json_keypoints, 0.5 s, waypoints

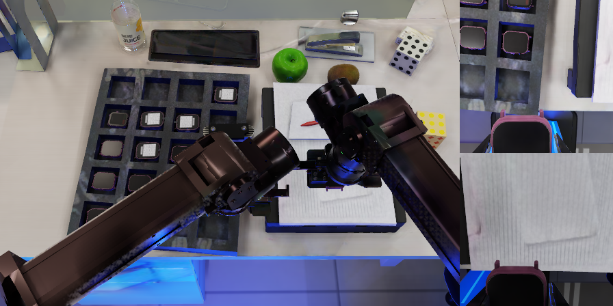R 314 -167 191, 18 0 -98, 1 -100 1, 38. L 277 4 195, 30 2 -95, 0 -100 -2, 38. Camera 1 0 914, 45 0 -90, 0 -100 -1
{"right": {"points": [292.6, -166.8, 308.8, 314.1, -138.3, 190.6, 314.4, -196.5, 190.9]}, "left": {"points": [240.9, 1.5, 309.1, 276.6, -25.3, 194.0, 276.7, 33.1, 195.3]}}

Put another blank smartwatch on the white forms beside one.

{"right": {"points": [288.9, -166.9, 236.9, 310.7, -143.2, 118.9, 311.1, -191.1, 119.1]}, "left": {"points": [240.9, 1.5, 309.0, 276.6, -20.2, 193.9, 276.7, 28.0, 195.0]}}
